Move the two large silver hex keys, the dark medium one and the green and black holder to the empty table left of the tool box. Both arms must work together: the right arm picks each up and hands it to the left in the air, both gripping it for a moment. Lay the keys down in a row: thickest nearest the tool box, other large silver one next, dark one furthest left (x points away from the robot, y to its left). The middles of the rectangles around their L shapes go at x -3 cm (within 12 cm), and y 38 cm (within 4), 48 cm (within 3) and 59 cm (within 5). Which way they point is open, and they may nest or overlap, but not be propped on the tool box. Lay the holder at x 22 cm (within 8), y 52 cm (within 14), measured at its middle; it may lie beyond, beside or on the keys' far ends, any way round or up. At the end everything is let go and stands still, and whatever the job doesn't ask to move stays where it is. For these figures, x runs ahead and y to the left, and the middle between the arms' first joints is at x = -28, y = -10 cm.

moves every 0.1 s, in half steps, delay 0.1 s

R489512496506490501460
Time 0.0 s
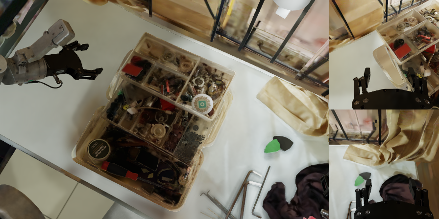C573 R602714272537556574590499456064e551705152 L455718349568560542551501414070e392694246

R478524491511482504460
R455540476504474509460
R431544472501468512478
R434536482491480514490
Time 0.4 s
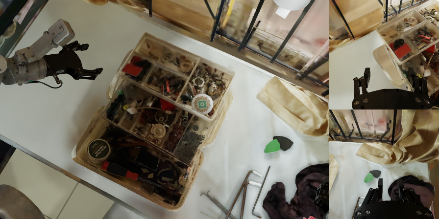C573 R593719269520553582596506472020e552702146 L455718349568560542551501414070e392694246

R444530492482494516500e509502508
R441502524486500515500e500524547
R441492542489502516500
R449494536487506512500
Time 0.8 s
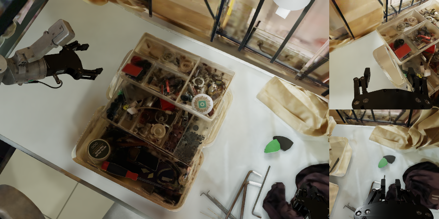C573 R580724271513567573595514471018e554703150 L455718349568560542551501414070e392694246

R462508513479512508500
R480528477465514504500
R501550442450518500500e576478521
R488582427442516506500e552488529
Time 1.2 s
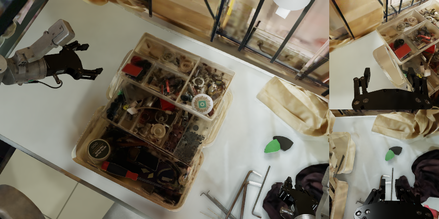C573 R576727269515578561591513461018e559703157 L455718349568560542551501414070e392694246

R466606421436514515500e644424519
R431618444443508520500e654416535
R430624453446504518500e615434556
R431606482462500509500
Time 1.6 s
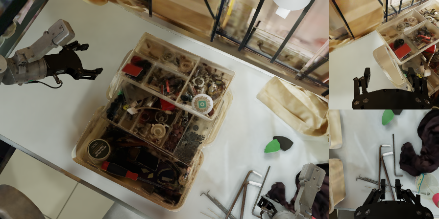C573 R562749259505596529587510452018e576695165 L455718349568560542551501414070e392694246

R420590503471500504500
R436584505477498500500e511492582
R472576506486496491500
R487560502492498493500
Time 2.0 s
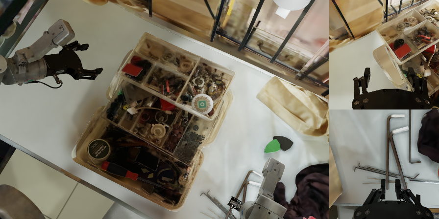C573 R550768259505599512587501451018e580693179 L455718349568560542551501414070e392694246

R488544501496500498500
R497522500e508492517
R497508500e512488513
R505498504
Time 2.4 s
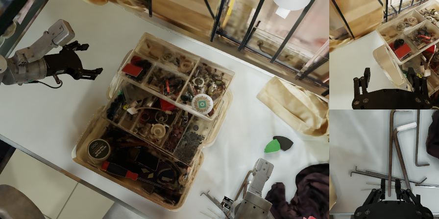C573 R549772259506599511587500451018e579694182 L455718349568560542551501414070e392694246

hold
hold
hold
R501506502497500502500
R502512503494502502500
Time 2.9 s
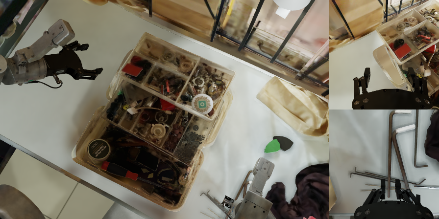C573 R550773259505599509587500450018e580693183 L455718349568560542551501414070e392694246

R502514506496502501500
R502512506497500502500e514484525
R501512504495500504500e519478528
R512506506
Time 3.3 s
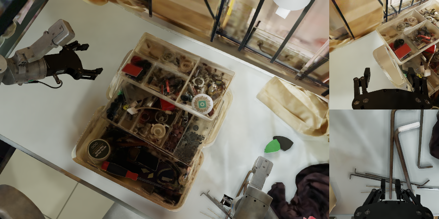C573 R550776260504600506586500450018e580692186 L455718349568560542551501414070e392694246

R505508506
R500514503
R498516501e509488516
R497516500e510484517
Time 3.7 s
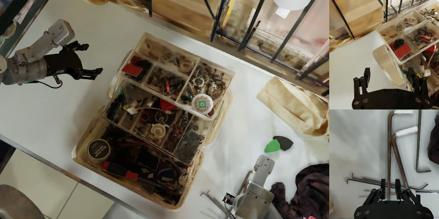C573 R549778260503600506586500449018e581690188 L455718349568560542551501414070e392694246

R505510504
R504512502
R500514503
R498516501
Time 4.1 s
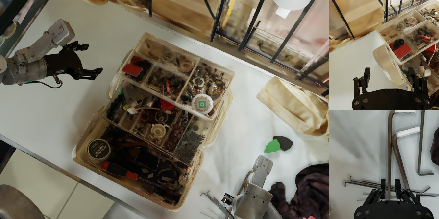C573 R551781261504600506586500450018e583689191 L455718349568560542551501414070e392694246

R497516500e505492514
R499514498e506488515
R505510504
R501510504
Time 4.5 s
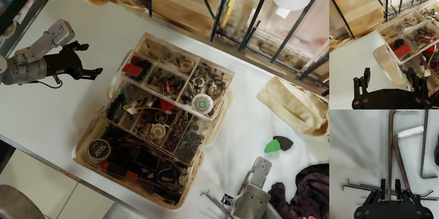C573 R550784261504600506586500450018e583688192 L455718349568560542551501414070e392694246

R500510503
R498510501
R497512500
R497512500
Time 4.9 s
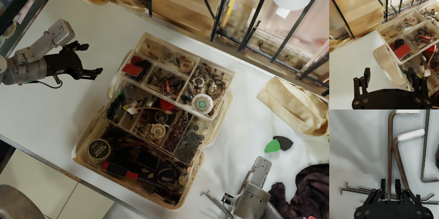C573 R551785261504600506586500450018e582688193 L455718349568560542551501414070e392694246

R497512500e501494512
R500500500
R500500500
hold
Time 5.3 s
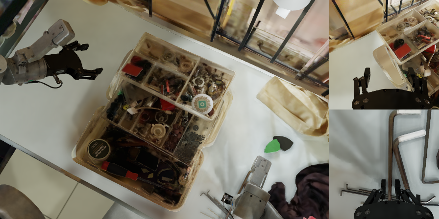C573 R551786261504600506586499450017e582688193 L455718349568560542551501414070e392694246

hold
R498502501
R498504501
R498504501500500500483
R500504500500500500483
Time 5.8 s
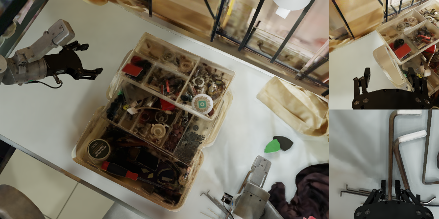C573 R551786262504600506586500450008e582688193 L455718349568560542551501414070e392694246

R500502500500500500492e505492506
R499502498500500500494e506492505
R502502499500500500494
R500502497500500500494
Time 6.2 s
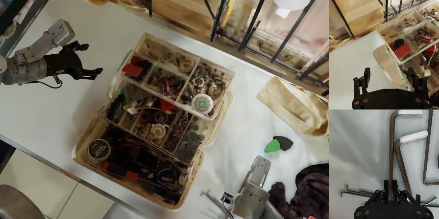C573 R551786262504600506586500450007e582688194 L455718349568560542551501414070e393694246

hold
hold
R499484498501500502494 L522504486492504493460
R496468498504500505494 L541508472486508485460
R489438506507500512494 L566512451476514475473
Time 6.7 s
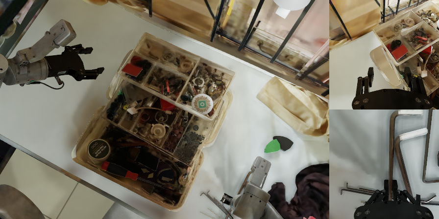C573 R549782261500600507586503450007e585686191 L461719344574558534547491412034e394695246

R483414508509498518494 L581514434467516470492
R467394520520496530494 L582510429463516468500e505504504
R453386528526496541494 L577506430462514466500e501500504
R450384530530496543494 L563508430461512472500
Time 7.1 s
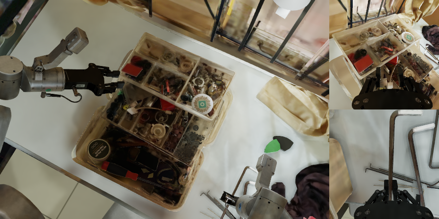C573 R542764264479596518584527453007e590681184 L476720331588545514533462414030e396697247

R449384536532496543494 L558504431461512472500
R444388535534494542494 L554494435460512470500
R440392537534496542494e499504458 L546490438458510471500e502500499
R434410542532498543494e485522474 L538488444457506472500e493496498
